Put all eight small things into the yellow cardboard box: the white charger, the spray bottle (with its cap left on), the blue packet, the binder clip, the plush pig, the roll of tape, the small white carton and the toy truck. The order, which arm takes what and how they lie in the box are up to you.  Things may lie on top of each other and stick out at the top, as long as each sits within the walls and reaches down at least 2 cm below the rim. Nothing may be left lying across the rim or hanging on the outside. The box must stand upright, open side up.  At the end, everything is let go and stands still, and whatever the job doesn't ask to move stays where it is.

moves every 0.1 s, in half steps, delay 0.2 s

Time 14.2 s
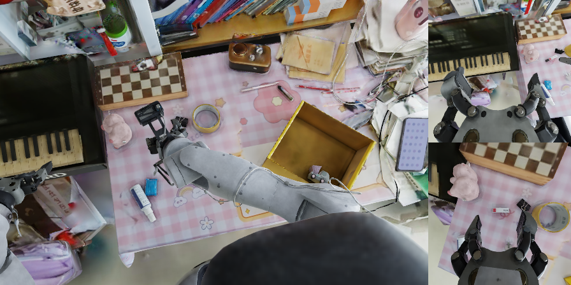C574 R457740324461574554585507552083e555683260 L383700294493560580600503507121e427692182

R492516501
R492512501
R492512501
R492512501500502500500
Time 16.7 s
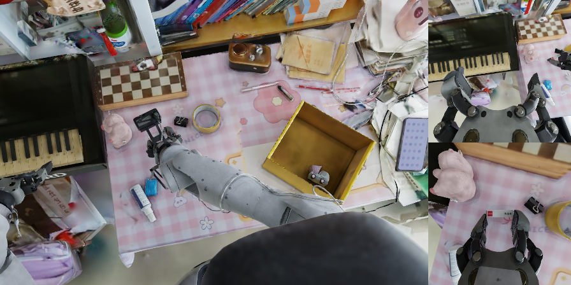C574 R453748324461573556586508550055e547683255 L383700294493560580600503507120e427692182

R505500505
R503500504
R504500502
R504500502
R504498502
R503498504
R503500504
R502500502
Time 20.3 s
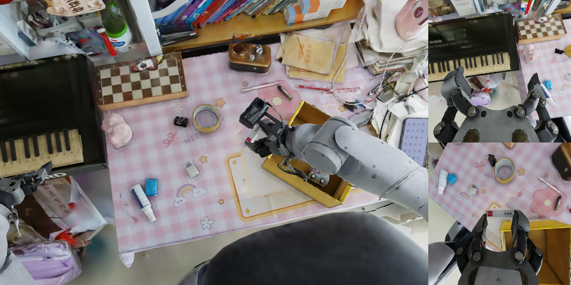C574 R524718313448580531561510578055e624671254 L383700294493560580600503507120e427692182

R581512494498492498490
R580524491498494496490
R577532493498494496490
R567544492497494496490
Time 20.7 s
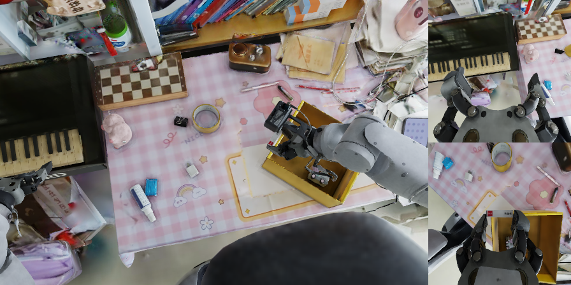C574 R538719311446580526555511583055e634664247 L383700294493560580600503507120e427692182

R563554495497494496490
R549564496498494496490
R541572495498496496490
R525574493496496498490
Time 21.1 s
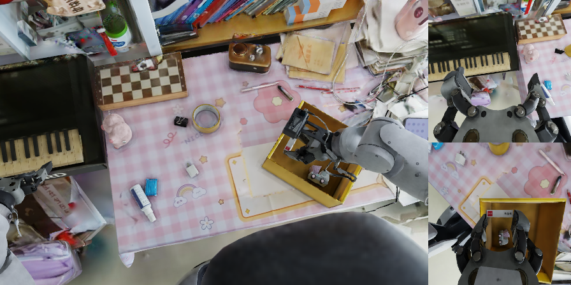C574 R550727310446581522551511586055e638659243 L383700294493560580600503507120e427692182

R515572496
R504546497498498500490
R500538496
R500538500
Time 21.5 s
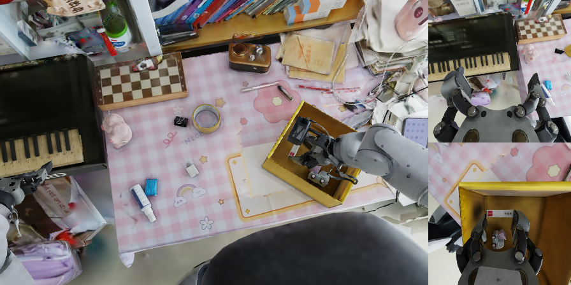C574 R554740309446582520549511587055e638662242 L383700294493560580600503507120e427692182

R500542496
R498534498
R498526498
R500520498
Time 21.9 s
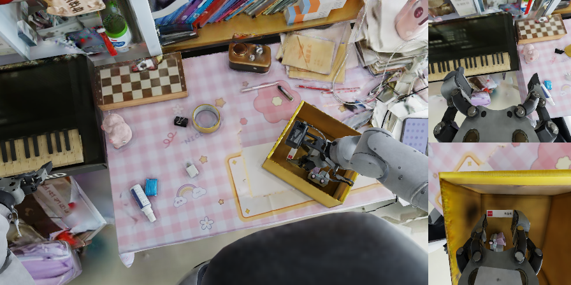C574 R554747309446582520548511587055e636665242 L383700294493560580600503507120e427692182

R500518498
R500518498
R500516498
R500516498
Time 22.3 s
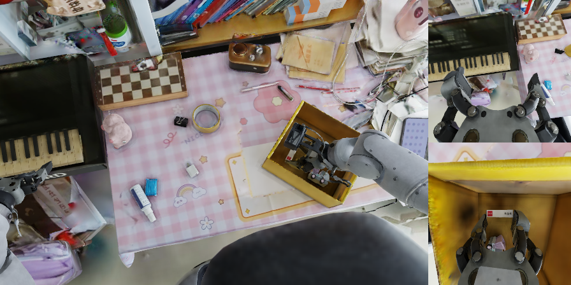C574 R554751309446582520549511587055e635667242 L383700294493560580600503507120e427692182

R500512500
R500508498498498500514
R500504498500498500514
R500500500500500498512
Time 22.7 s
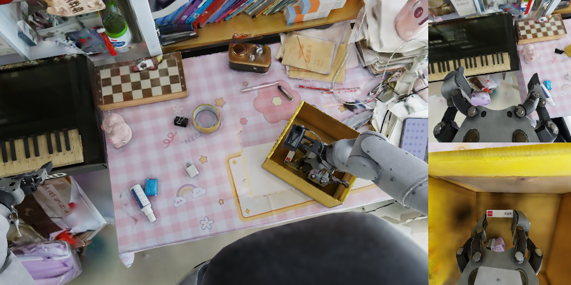C574 R554754309446582519548512587056e634668243 L383700294493560580600503507120e427692182

hold
hold
hold
hold
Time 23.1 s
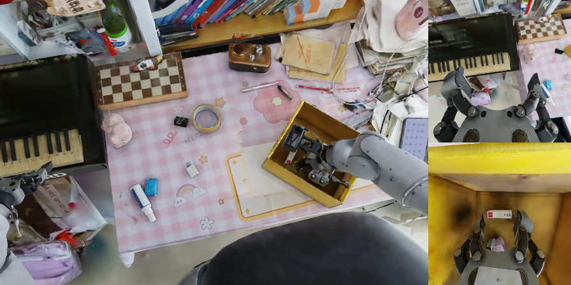C574 R555754309447582519548511587067e634667243 L383700294493560580600503507120e427692182

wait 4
R500470500
R500440500
R503408506
R505392507
R501404506
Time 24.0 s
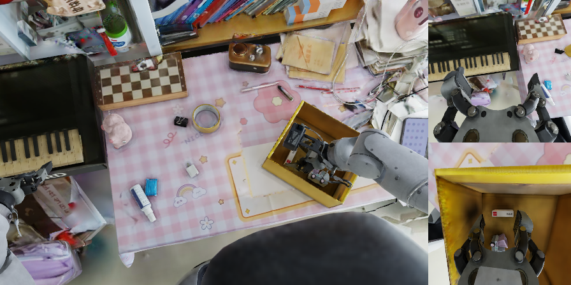C574 R554747308446583518548513587067e636665243 L383700294493560580600503507120e427692182

R499426506504498498500
R476448499502492498500
R454458495504490497500
R433468490504488498500
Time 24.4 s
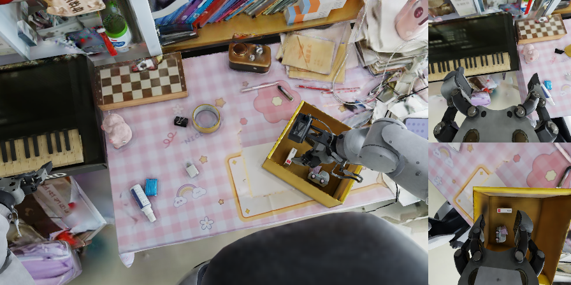C574 R553730308447583517547512588067e639659243 L383700294493560580600503507120e427692182

R425476487502486498500
R423484487502486498500
R421484487504484498500
R421490485502484498505
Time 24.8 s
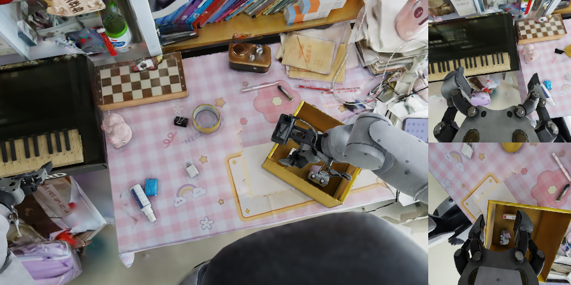C574 R542725306448584515540509591067e634663247 L383700294493560580600503507120e427692182

R421492485502486498505
R423498487502486496505
R423500487502486496500
R423502487502486498500
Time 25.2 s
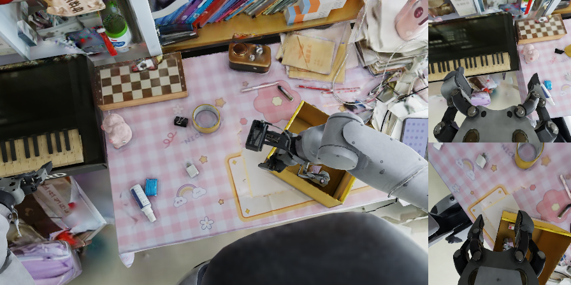C574 R527724303449586511531506595072e625669254 L383700294493560580600503507120e427692182

R423504485502486498500
R425506485502486496500
R423506485502486496500
R423506485502486496500
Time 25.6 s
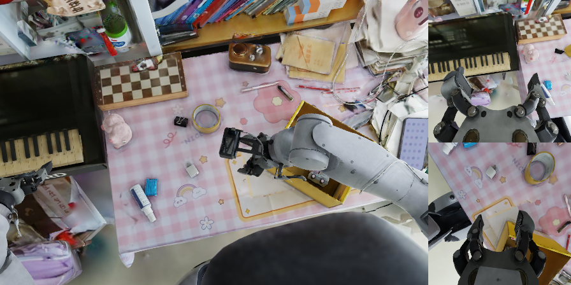C574 R513725300451587507522504598073e614674261 L383700294493560580600503507120e427692182

R425508485500486496500
R425508485500486496500
R425510487502486496500e434492530
R425510485502486496500e434488530
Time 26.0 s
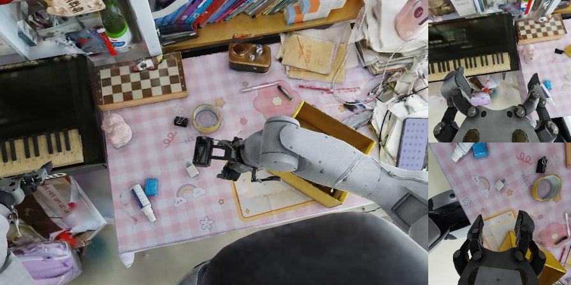C574 R499726297453588504513502599073e601677266 L383700294493560580600503507120e427692182

R427510487502486496500
R427512487502486496500
R425514485502486496500
R425514485502486496500
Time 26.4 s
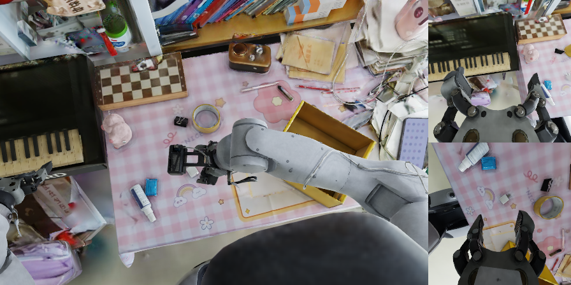C574 R485729295456590501503501600073e587676271 L383700294493560580600503507120e427692182

R425516485502486496500
R427518485502486496500e425482507
R429522484502488496500e425480503
R433526488502488496500
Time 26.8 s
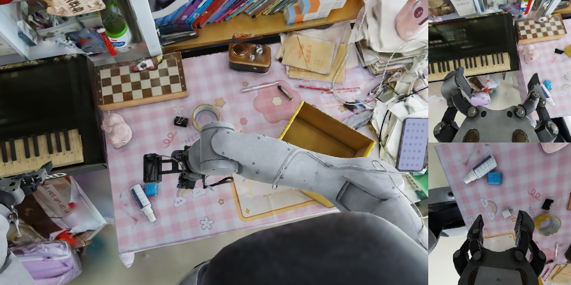C574 R469733291459591498492499600073e571674272 L383700294493560580600503507120e427692182

R437528488502488496500
R459518491500492498500
R471522492500494498500
R478530497500496498500
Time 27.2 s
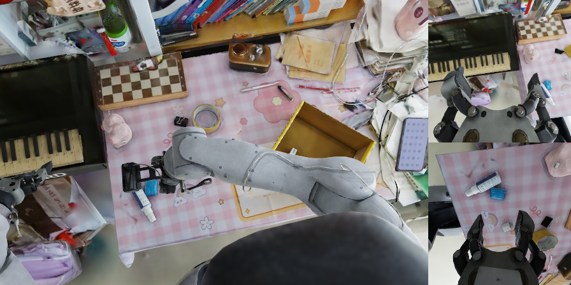C574 R459737289461592496485498599073e559672272 L383700294493560580600503507120e427692182

R480530496500496498500
R483526494500496498500
R487522494
R489518495500496500500
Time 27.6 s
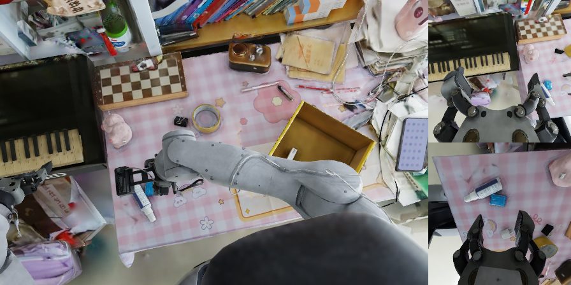C574 R455742289462592495482498598073e553671270 L383700294493560580600503507120e427692182

R490516497
R492516497
R493516495500498498500
R493514495
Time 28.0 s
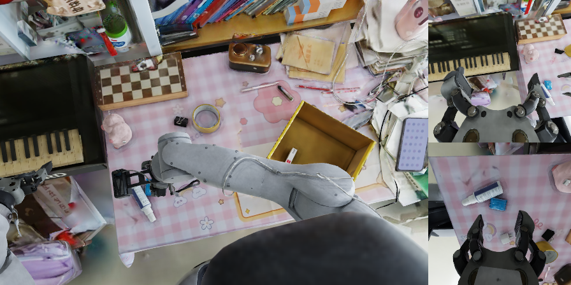C574 R452745288462592495480497598073e549671268 L383700294493560580600503507120e427692182

R494510497
R498506498
R500504498
R500504498
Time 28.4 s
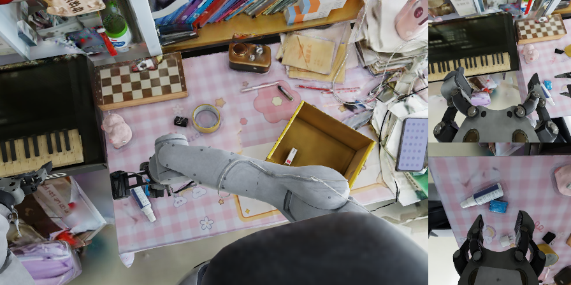C574 R451746288463593495479497598073e547671267 L383700294493560580600503507120e427692182

R500504498
R500504498
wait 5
R500530500
R500560498
R504578497498498496500
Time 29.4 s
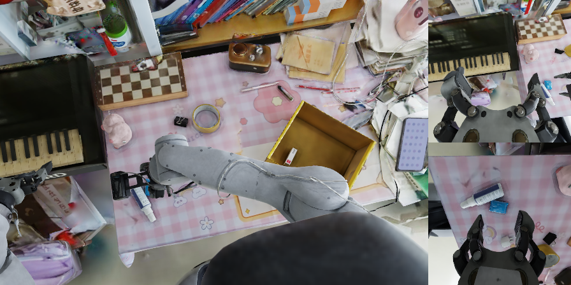C574 R451748288463593495479497598073e546671266 L383700294493560580600503507120e427692182

R503556494
R500524496498500498460
R498504498500500500460
R498500502500500500460
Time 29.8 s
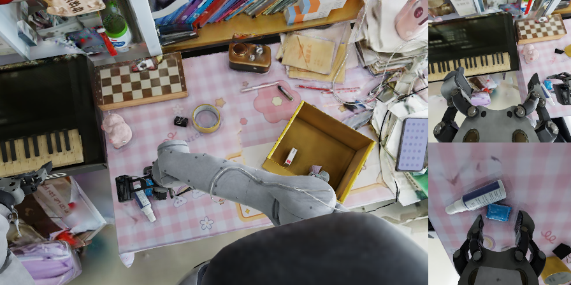C574 R451759288464593494478498598068e541672262 L383700294493560580600503507120e427692182

R500498500500500500460
R500498500500500500460
R500498502500502500460
R502482504
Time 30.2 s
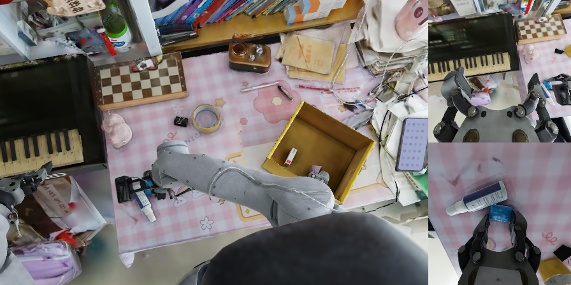C574 R451759287464593493478498597045e541672262 L383700294493560580600503507120e427692182

R502464502
R500434504
R499414508
R499438510
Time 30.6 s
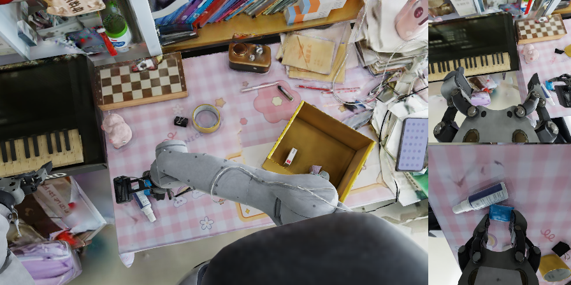C574 R451753286465593493478499598045e543671264 L383700294493560580600503507120e427692182

R499474508
R503498504
R502500504
R502500504
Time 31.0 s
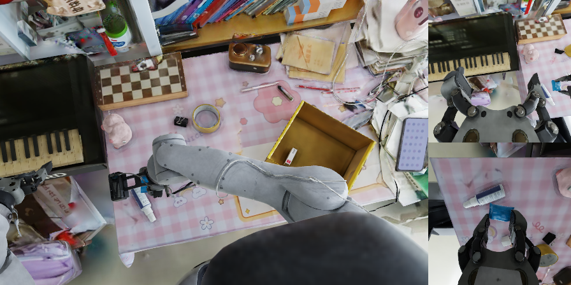C574 R451746287464593493478498598045e547670267 L383700294493560580600503507120e427692182

R502498504
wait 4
R510472503500502502490
R520448504500506502490
R537440512502508502490
R551446514502510502490
R563458516500512502490
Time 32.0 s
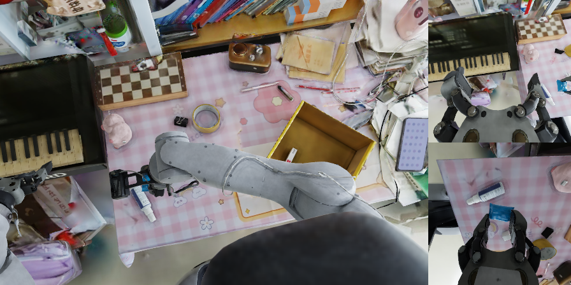C574 R453739287463593494481499598044e551670269 L383700294493560580600503507120e427692182

R567466516500512502490
R569474516500512500490
R571480515500512500490
R571482515500512502490e577490515
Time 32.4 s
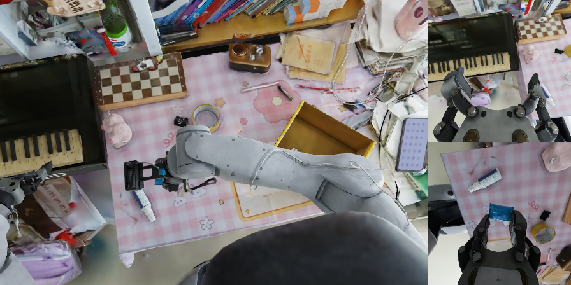C574 R465731290462592498489498599044e565671274 L383700294493560580600503507120e427692182

R573484515500514502490e579486513
R574486519502512500490
R573488515502512500490
R573488515500514500490
